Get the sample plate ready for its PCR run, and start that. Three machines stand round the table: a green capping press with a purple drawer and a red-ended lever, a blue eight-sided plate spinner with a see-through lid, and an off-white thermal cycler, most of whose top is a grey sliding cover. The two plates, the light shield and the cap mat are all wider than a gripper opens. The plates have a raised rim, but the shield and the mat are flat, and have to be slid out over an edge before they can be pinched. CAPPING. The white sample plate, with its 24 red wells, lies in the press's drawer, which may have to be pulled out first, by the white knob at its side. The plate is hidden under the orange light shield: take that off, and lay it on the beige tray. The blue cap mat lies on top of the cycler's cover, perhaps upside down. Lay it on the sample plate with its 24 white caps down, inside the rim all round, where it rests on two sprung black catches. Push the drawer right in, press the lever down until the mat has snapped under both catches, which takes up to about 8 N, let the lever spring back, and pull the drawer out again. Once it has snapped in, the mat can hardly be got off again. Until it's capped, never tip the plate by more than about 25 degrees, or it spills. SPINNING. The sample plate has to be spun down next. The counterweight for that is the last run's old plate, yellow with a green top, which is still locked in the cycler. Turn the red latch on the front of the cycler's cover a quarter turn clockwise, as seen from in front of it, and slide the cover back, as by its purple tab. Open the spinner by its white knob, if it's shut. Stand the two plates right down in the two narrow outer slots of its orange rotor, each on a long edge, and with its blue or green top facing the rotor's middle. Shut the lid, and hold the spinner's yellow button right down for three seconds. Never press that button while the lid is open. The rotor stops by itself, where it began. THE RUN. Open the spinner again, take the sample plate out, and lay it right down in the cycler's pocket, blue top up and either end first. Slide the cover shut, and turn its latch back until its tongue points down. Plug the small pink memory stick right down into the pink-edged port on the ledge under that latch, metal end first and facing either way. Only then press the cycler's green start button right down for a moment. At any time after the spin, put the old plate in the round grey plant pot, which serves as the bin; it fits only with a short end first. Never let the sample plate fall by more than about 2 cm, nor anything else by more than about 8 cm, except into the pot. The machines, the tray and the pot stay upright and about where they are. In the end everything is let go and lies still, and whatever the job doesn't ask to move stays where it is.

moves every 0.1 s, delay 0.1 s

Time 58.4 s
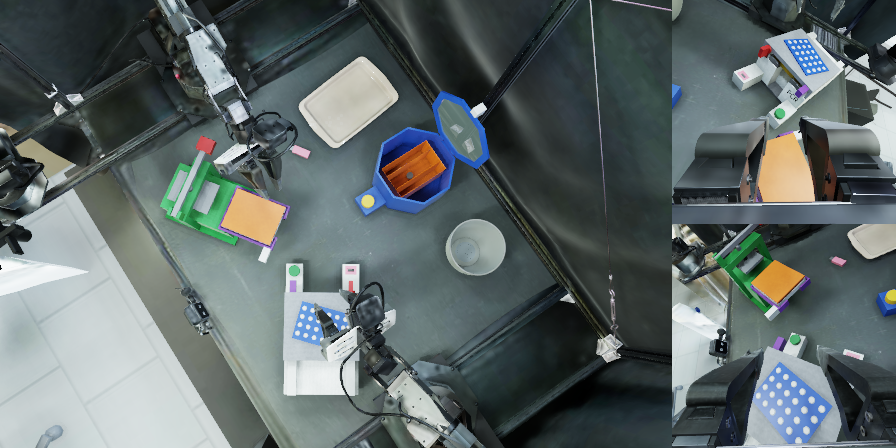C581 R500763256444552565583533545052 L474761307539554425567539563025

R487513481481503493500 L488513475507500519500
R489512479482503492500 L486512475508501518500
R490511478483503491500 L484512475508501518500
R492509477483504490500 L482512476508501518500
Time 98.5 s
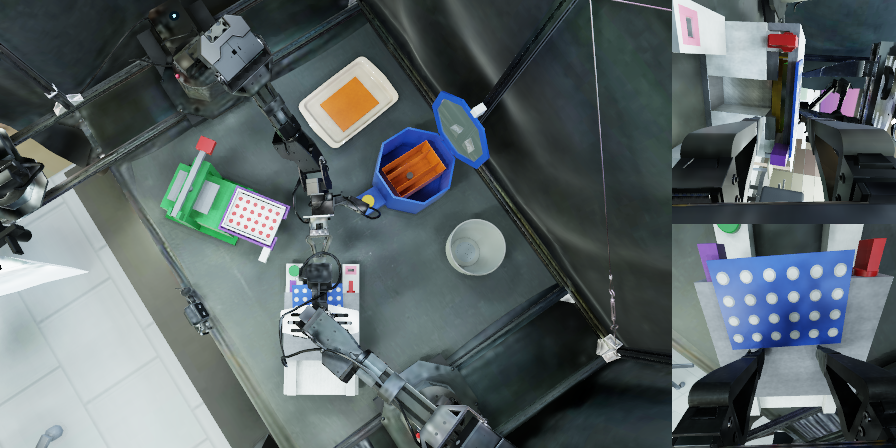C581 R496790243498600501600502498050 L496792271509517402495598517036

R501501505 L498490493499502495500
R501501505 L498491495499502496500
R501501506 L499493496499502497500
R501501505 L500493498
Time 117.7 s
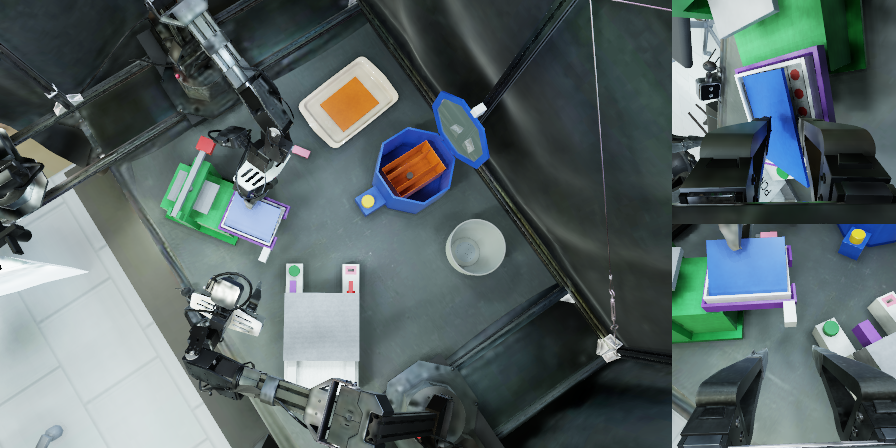C581 R459788267530563571592501460043 L460789306466582454449443436021

L507497515
L507495519
L506497515
L504501510
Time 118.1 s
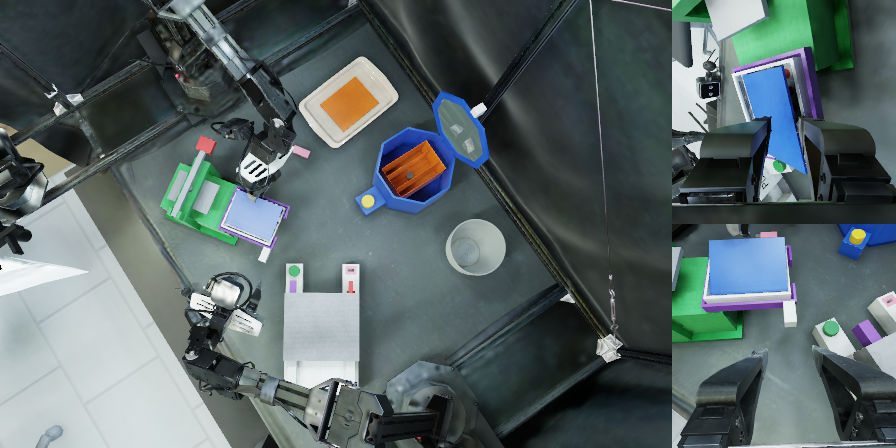C581 R459788267530563571592501460043 L462787310466582454449443436021

L502503506
L502504504
L501504504
L502504504
L502503503
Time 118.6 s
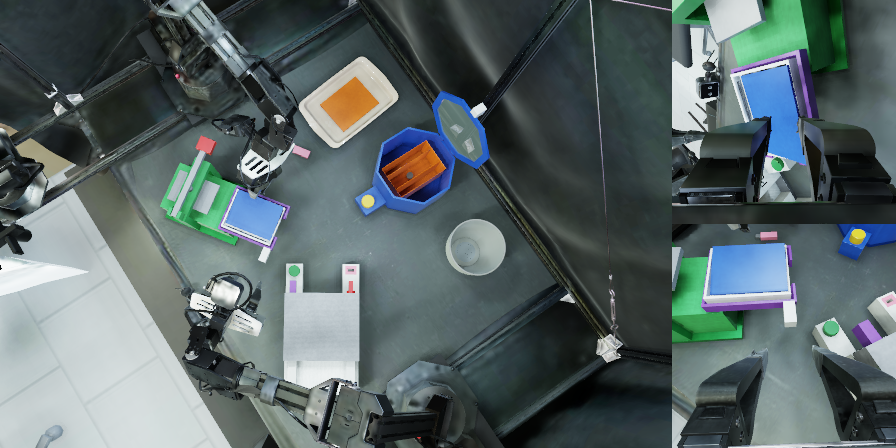C581 R459788267530563571592501460043 L462787311466582454449443436021

L501502502
L500502501
hold
hold
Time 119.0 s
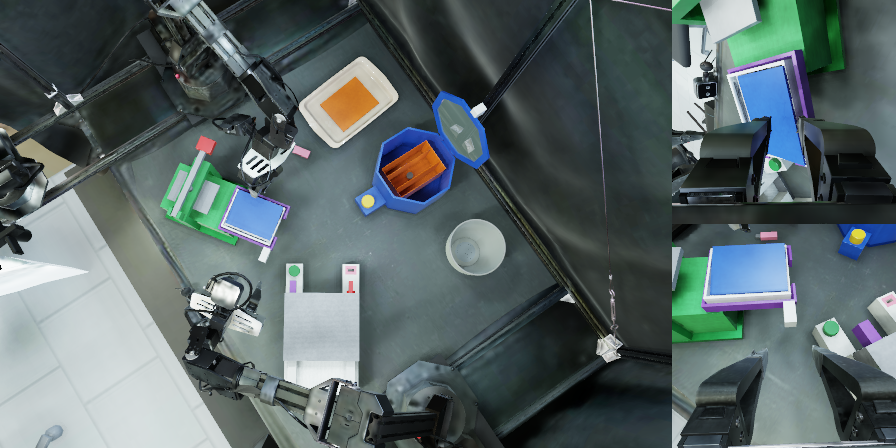C581 R459788267530563571592501460043 L463787312466582454449443435021

hold
L500495500500499500479
L500489500500499500479
L500490500493518490491
L502492499485537479500
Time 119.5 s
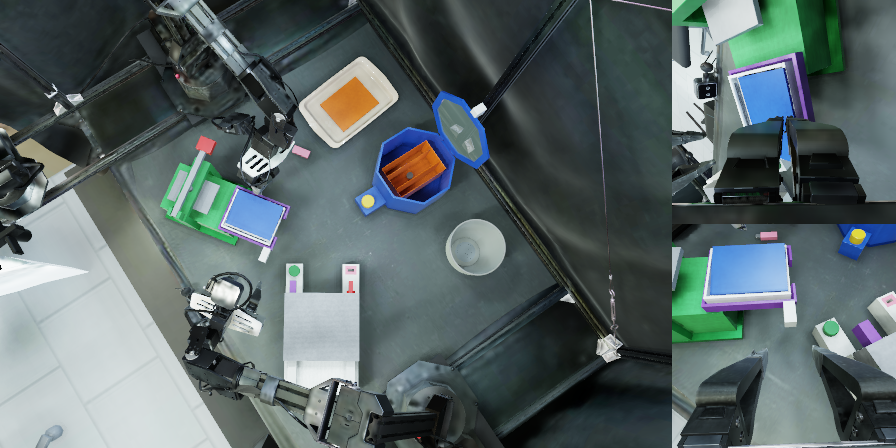C581 R459788267530563571592501460043 L462787313466583455446444437000

L504493498480547474500
L504494497479548473500
L504496497479549473500
L503497496479549473500
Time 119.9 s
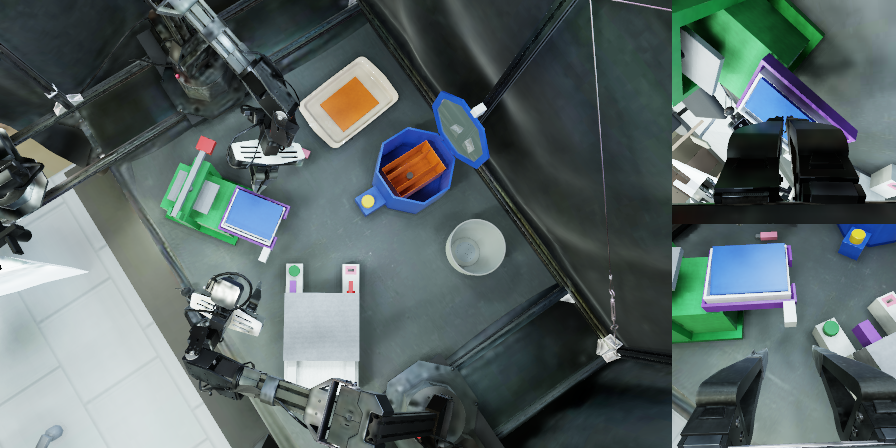C581 R459788267530563571592501460043 L461785313466583455409459494000

L504497496480548473500
L504496496480548473500
L504497496480548473500
L504497497479549473500
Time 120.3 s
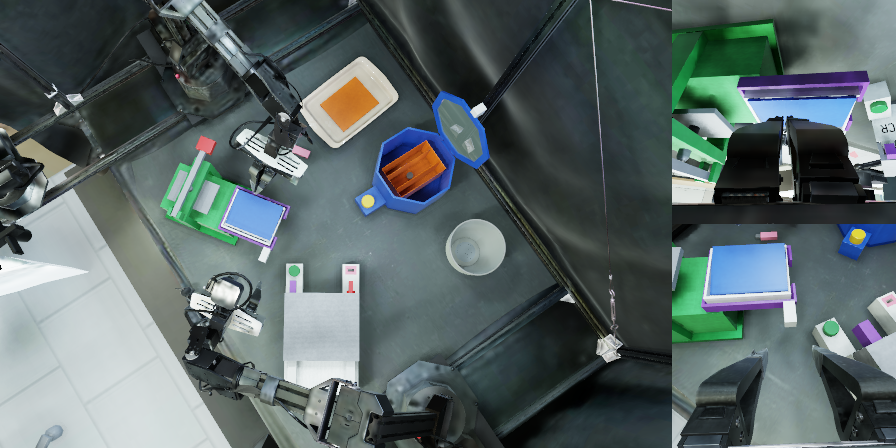C581 R459788267530563571592501460043 L461785313466583455418498558000

L504497496479549473500
L504497496480549472500
L504497496480549472500
L503497496479550472500
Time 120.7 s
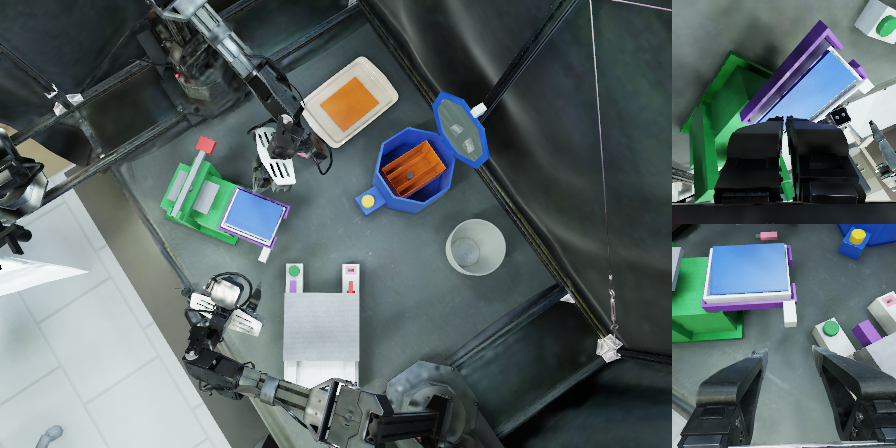C581 R459788267530563571592501460043 L462786314466583455474538589000

L502497495479551472500
L501497494479550472500
L501497494494531479500
L501498494507511486500
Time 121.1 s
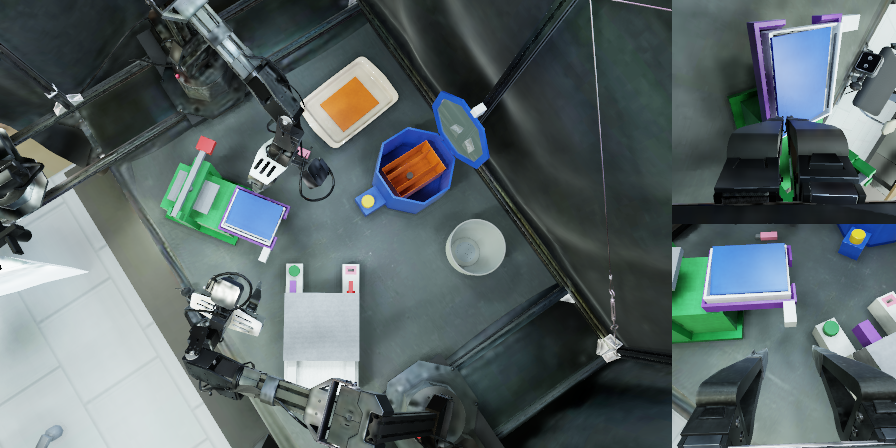C581 R459788267530563571592501460043 L463786315467584456541555573000

L502497494514501487500
L504497494515498487500
L506497494516498487500
L505498494516498487500
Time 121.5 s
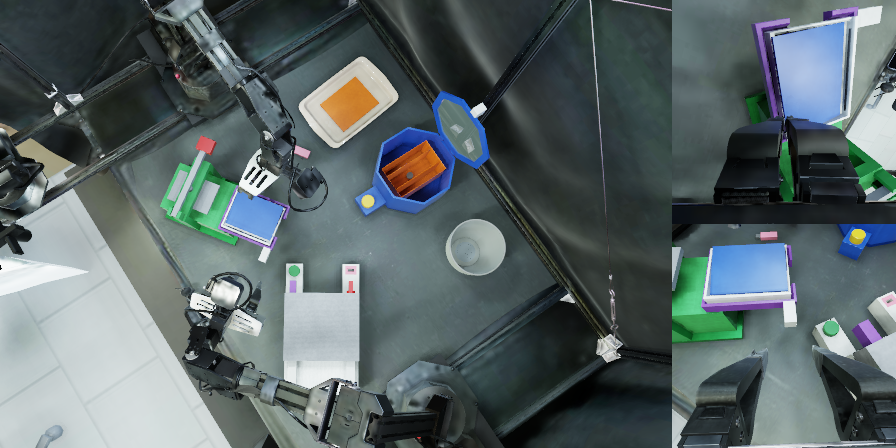C581 R459788267530563571592501460043 L462787314476592470547538579000

L505499495516498487500
L505498495516498487500
L505498495517498488500
L505498495517498488500
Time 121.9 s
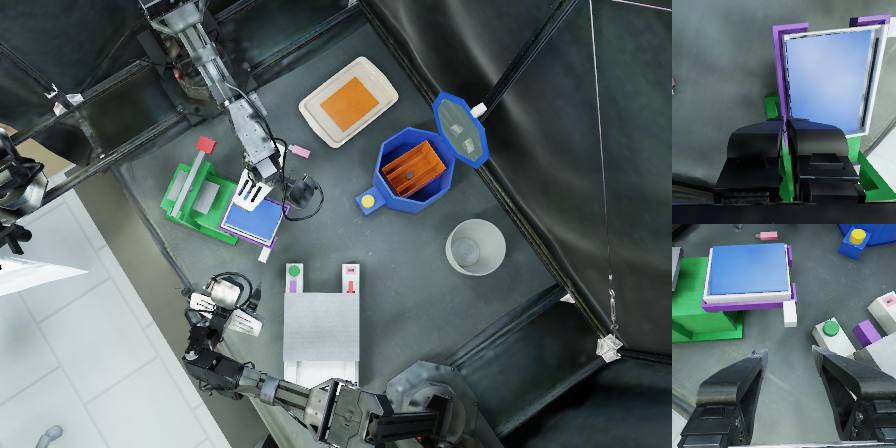C581 R459788267530563571592501460043 L463788315490599493545511589000

L505498495517498488500
L505497495516498488500
L505498494515498488500
L504499494514498489500
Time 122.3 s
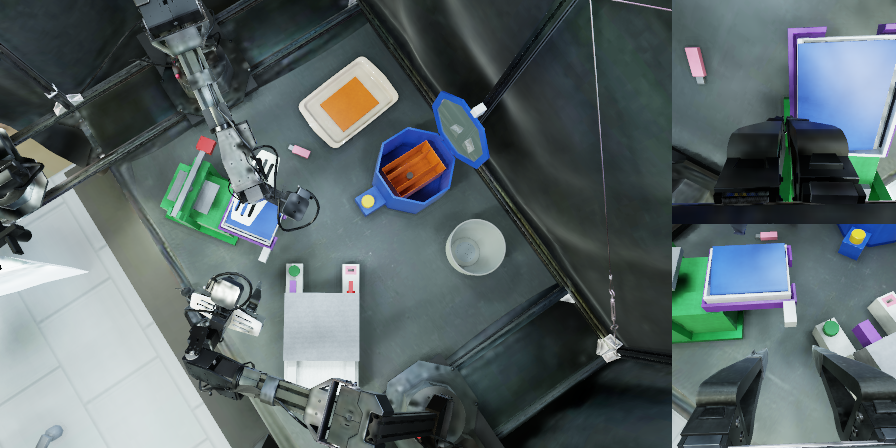C581 R459788267530563571592501460043 L463789315501599513541488590000

L503501494510499491500
L503501494507500493500
L503502494503500496500
L502503494
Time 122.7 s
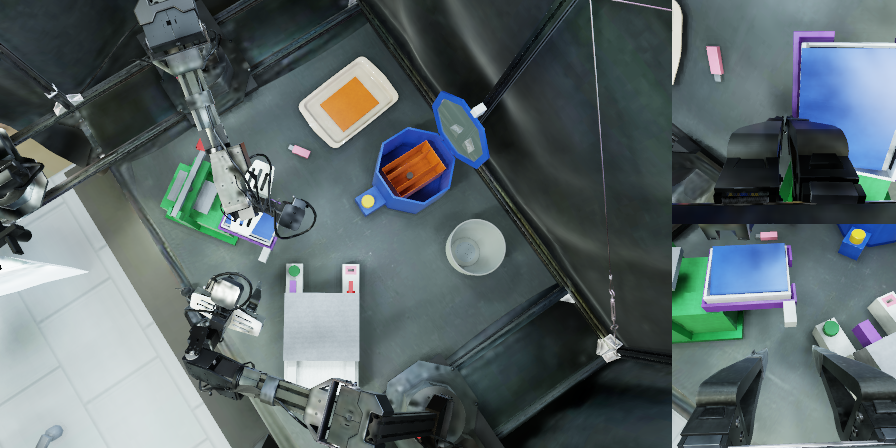C581 R459788267530563571592501460043 L464791315509596528537471588000

L503502493498501497500
L503499494498501497500
L502498495
L501498497
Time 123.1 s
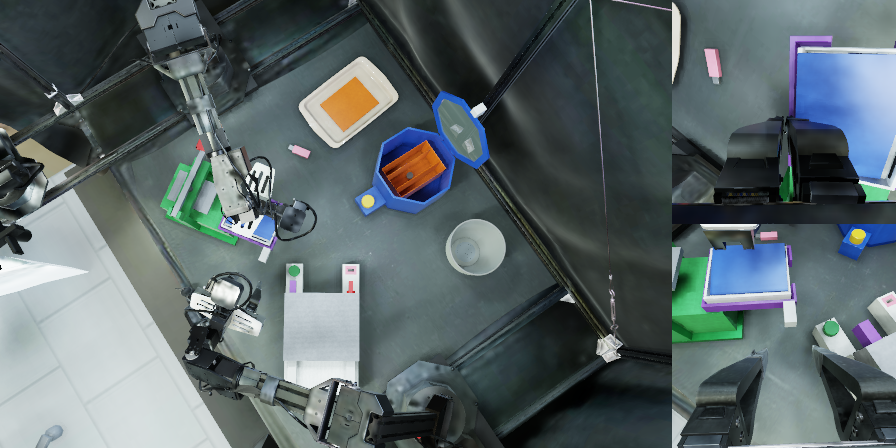C581 R459788267530563571592501460043 L464792314510595529536470588000

L500498497
L500497496
L500498497
L501498497
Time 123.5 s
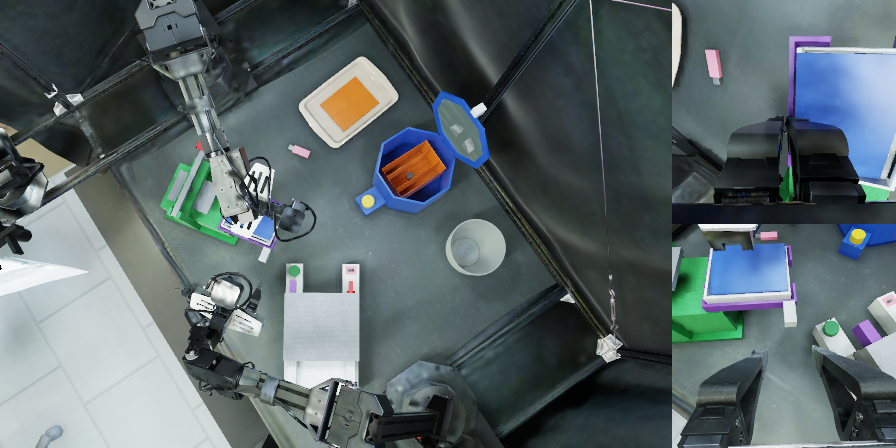C581 R459788267530563571592501460043 L464792314511595529536469588000

L501498498
L500498497
L500499498
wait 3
L500501499
L500503499
L499504499
L499506498
L499507497
L498508497
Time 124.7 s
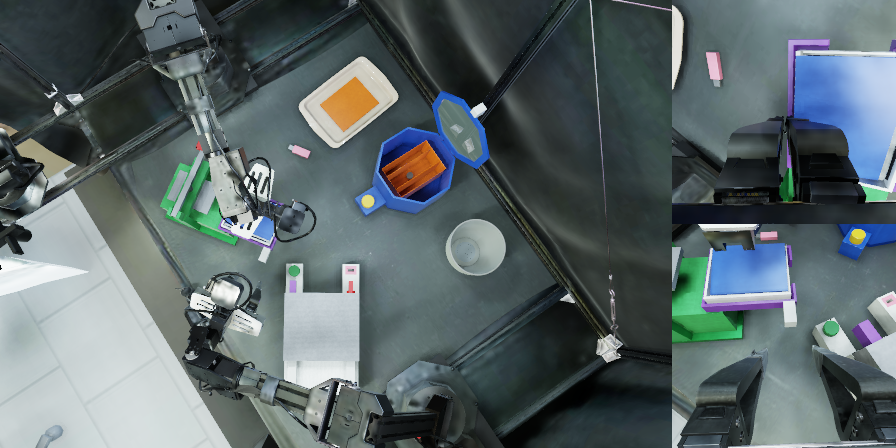C581 R459788267530563571592501460043 L465792313512595528536469588000

L497508496
L497509495
L496509495
L495508496
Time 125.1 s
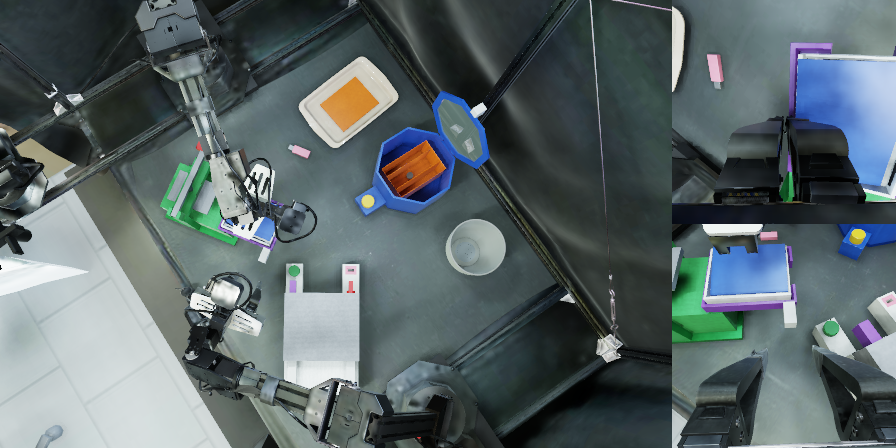C581 R459788267530563571592501460043 L465793313513595529536468588000

L495507496
L495506496
L495507496
L495507496
L495506497
L495506497
L495506497
L495506496
L495506497
L495506496
L495506497
L495507498
L497508499499502502500
L497508500
L496508500
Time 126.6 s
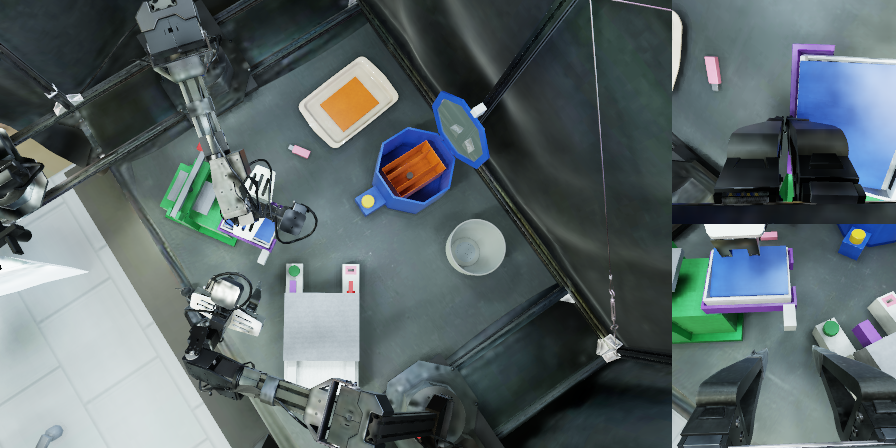C581 R459788267530563571592501460043 L466793312513595528536469588000

L495508501
L495507502
L495508502
L495507502
L496507502
L495507502
L495507502
L495507502
L495507502
L495508502
L495507502
L497500501
L498494499501502502500
L497488498501502502500
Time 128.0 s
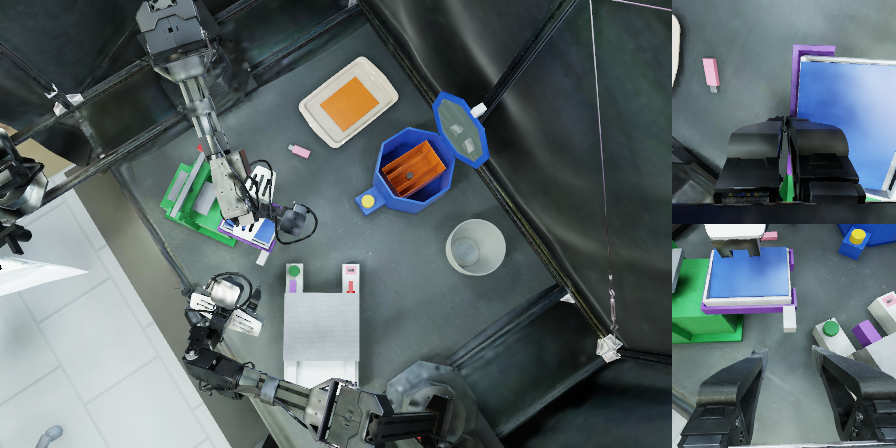C581 R459788267530563571592501460043 L465793312513595527537470588000

L496483497500502502500
L491485485493502504540
L487487474487501506540
L484488465482500507535
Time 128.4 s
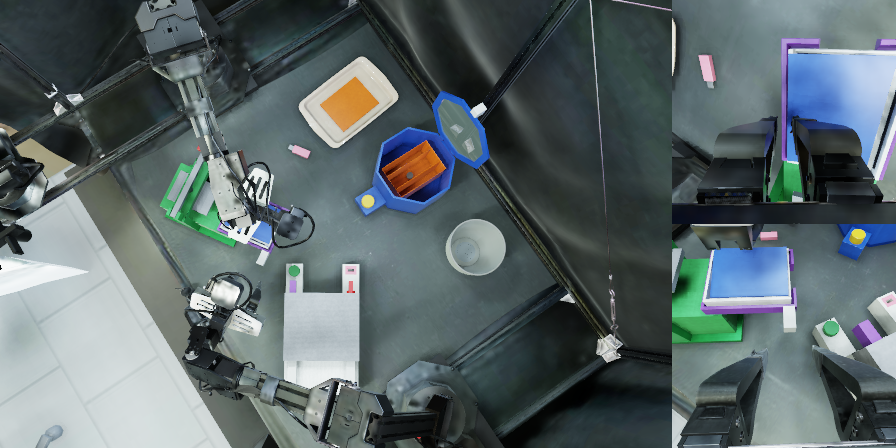C581 R459788267530563571592501460043 L463790308510597524539474588020

L483489462481500507516
L487491470485501506505
L489492473486501505500
L489493474487501505500
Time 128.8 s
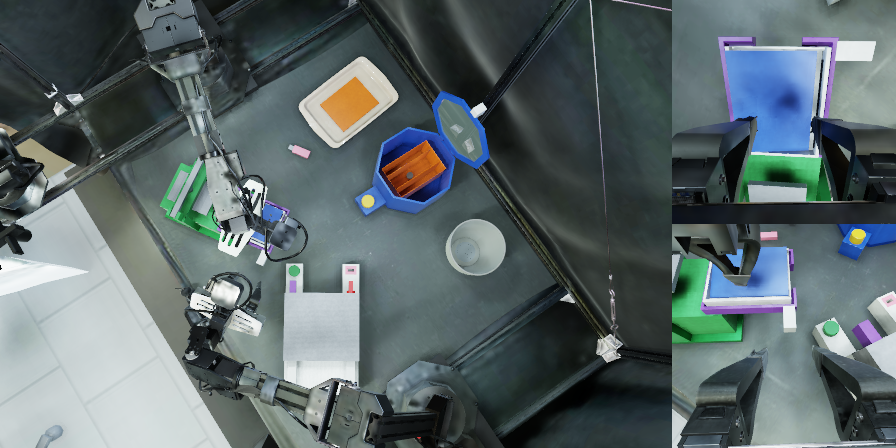C581 R459788267530563571592501460043 L458788298502600507540493591046

L490493475487501505500
L493494482491501504500
L494498487493500503500
L496500488494500502500
